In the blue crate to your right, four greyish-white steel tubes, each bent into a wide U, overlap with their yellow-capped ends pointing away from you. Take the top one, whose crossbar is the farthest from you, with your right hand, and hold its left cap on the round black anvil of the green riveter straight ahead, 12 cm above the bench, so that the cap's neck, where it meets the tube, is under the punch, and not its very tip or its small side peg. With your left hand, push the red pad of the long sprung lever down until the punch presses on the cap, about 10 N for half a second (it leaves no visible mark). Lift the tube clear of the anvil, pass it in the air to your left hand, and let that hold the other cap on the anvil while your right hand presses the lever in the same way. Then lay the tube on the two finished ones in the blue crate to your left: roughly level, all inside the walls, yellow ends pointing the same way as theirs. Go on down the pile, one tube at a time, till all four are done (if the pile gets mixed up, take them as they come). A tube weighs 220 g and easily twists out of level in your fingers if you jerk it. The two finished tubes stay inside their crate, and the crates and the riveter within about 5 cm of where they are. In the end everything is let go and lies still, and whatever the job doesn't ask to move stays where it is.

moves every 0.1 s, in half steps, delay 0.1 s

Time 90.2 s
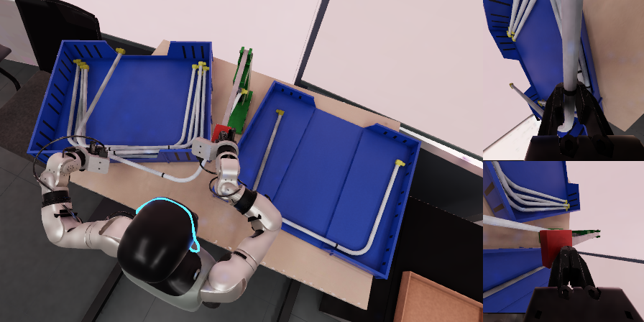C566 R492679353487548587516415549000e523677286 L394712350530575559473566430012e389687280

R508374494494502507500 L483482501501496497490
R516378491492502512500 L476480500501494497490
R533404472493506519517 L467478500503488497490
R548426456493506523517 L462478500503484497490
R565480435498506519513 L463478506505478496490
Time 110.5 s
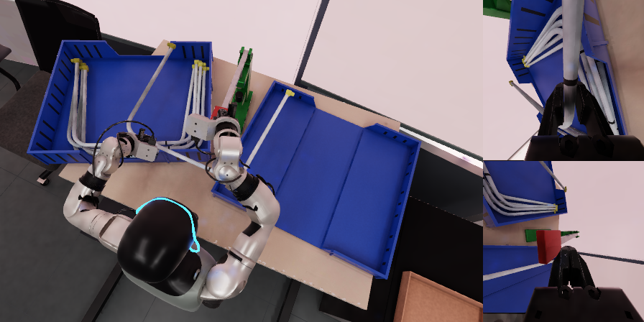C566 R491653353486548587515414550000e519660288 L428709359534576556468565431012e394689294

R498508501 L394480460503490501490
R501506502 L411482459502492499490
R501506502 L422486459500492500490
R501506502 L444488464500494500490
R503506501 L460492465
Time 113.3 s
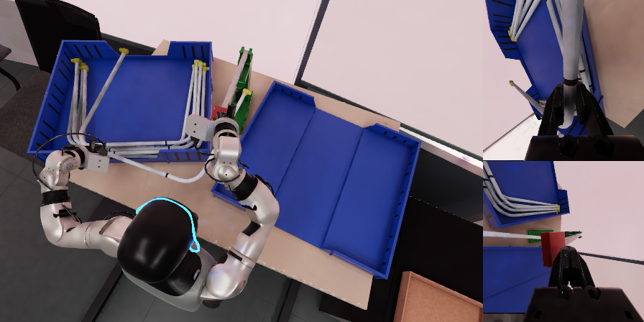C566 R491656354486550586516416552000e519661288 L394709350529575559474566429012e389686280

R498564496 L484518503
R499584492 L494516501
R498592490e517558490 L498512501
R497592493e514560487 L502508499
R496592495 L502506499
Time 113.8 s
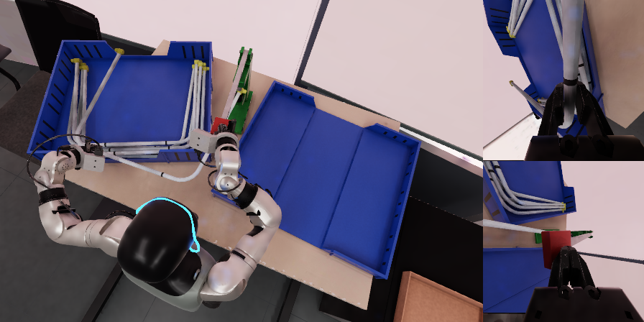C566 R491673353486549586516415551000e522673287 L390711351529575560474566430012e389686282

R495582498 L502504499
R494564501 L502506499
R495548502 L502504499
R495548502 L504504498
R495548498491498500500 L504504498
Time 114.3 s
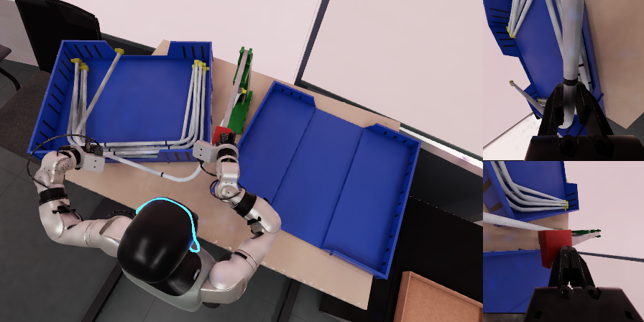C566 R492685354487544589516412545000e523683285 L390712351530574560474566430012e389686282

R495548494485498500500 L502504499
R496548491483500501500 L502504499
R496546491483500501500 L502502499
R498546490483500501500
R498546490483498501500
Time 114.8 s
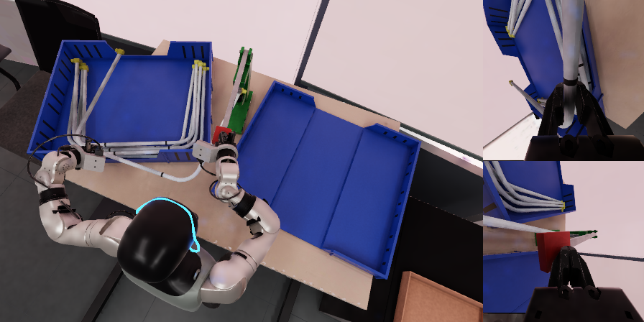C566 R491685355487540590516411542000e523684284 L390712351529575560475566429012e389686282

R498546490483498501500
R498546490481500502500
R497546488480500500500
R497546488480500500500
R497546488481498502500
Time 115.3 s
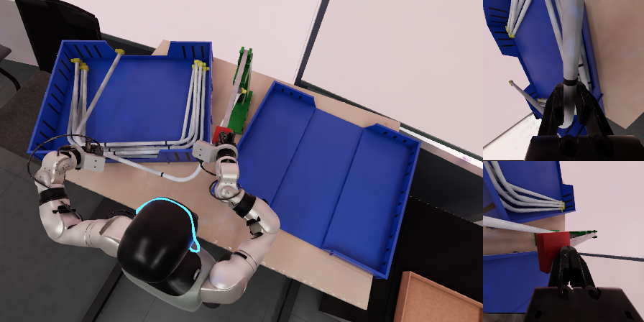C566 R491685355487540591516411542000e523684284 L390712351529575559475566429012e389686282

R497546488481498502500
R497546488481498502500
R496534486480498500500
R496520486480498500500
R495484485481498502500 L502498499
R496446486486500502500 L502496499
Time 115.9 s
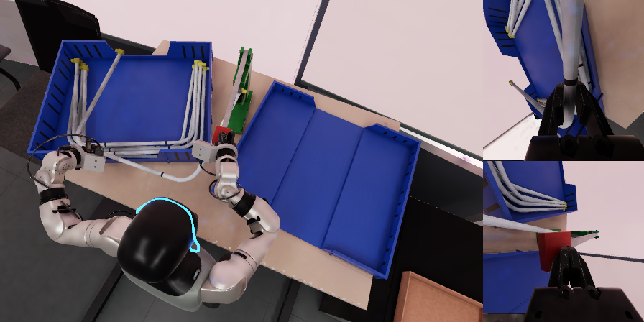C566 R491685354486545589515413546000e522681285 L390712351529575559474566429012e389686282

R499400492492500501500 L497492499
R503376497 L488490499499494498490
R515384495 L476488500500490496490
R527396492495500502500 L469480503504488494490
R554426478495500502514 L462478500504484494490
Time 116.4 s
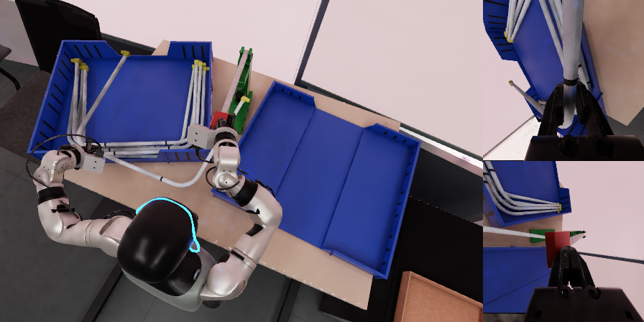C566 R492661353486548587516414549000e522665287 L391711350530577557469564430012e389685282

R575448466496500502513 L457480498503478492490
R589480459498498501521 L456482500505472491490
R590504457500496500513 L455482507507468490490
R571518463502494499512 L459484516508462490490
R550514470504494498506 L464488523507460490490
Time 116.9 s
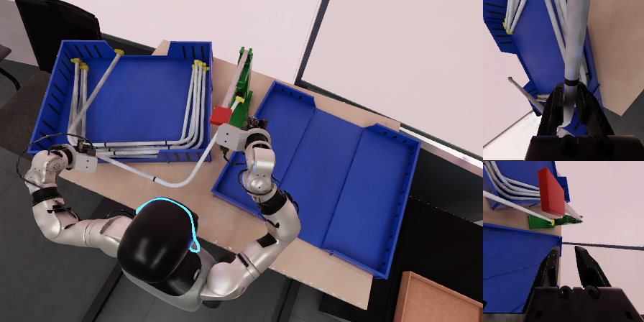C566 R512655345488551585519417552025e531662279 L385708349526576559474564428014e388683282

R519504485504494498500e520504471 L467492535507460490490
R504496494e510492482 L469496543508460490490
R496498500 L471504548507464490485
R494500501 L475504551509468491484
L480506547508472494483
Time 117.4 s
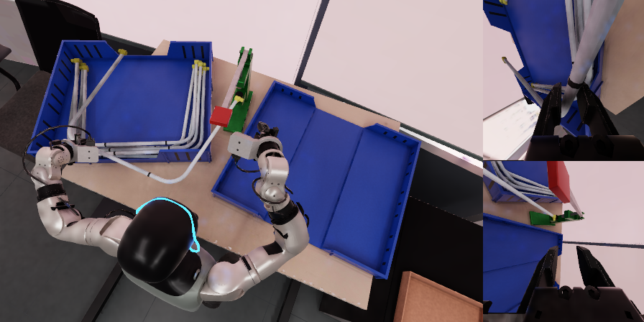C566 R516657343486550586518416552029e536664273 L381709355515576563490565424019e389684284

L486508542509476496481
L493512532509482500481
L494516525508486503480
L486530508502484505490
L486542498496484506490
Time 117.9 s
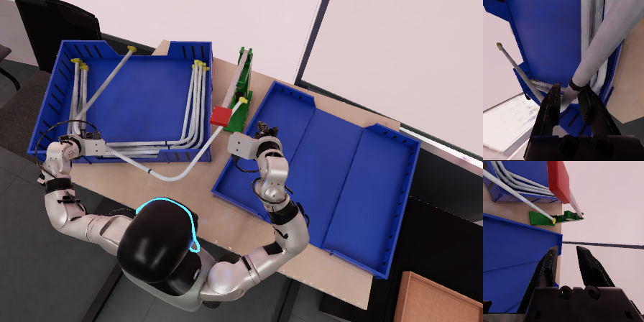C566 R516657343486549586517416551029e536664273 L382713362510574566494567426021e391685288

L487544495497486508490
L488542497497488508490
L488542497498490505490
L489540496500490504490
L487534495501490502490
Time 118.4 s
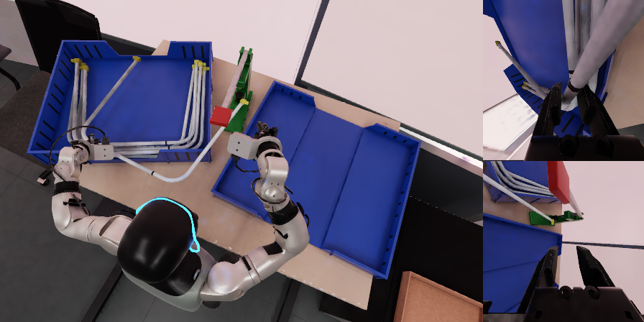C566 R516656343486549586517416551029e536664273 L383722361505577564492564424019e392689287

L487530495501488502490
L484520499501488502490
L484518499501488502490
L482508499503488501490
L481508498502488499490
